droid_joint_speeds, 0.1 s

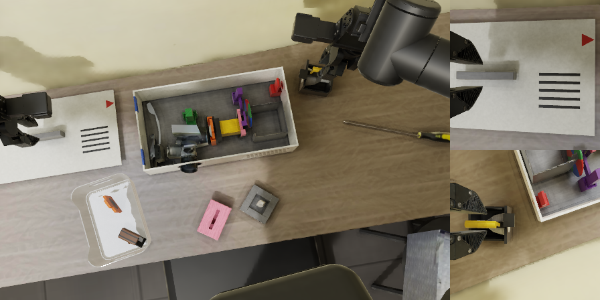R joints 96 -130 -85 -98 -33 62 45, 508 -251 125, 9 8 -99, 94 -33 5, 24. L joints -91 64 -115 -79 11 13 -60, 465 454 89, 0 -2 -100, -100 0 0, 32. Camera 202 34 990, 16 -3 -99, -16 -99 0

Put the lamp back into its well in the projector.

[0.13, -0.07, 0.00, 0.14, 0.01, -0.10, -0.09, 0.78, 0.00, 0.00, 0.00, 0.00, 0.00, 0.00, 0.00, 0.70]
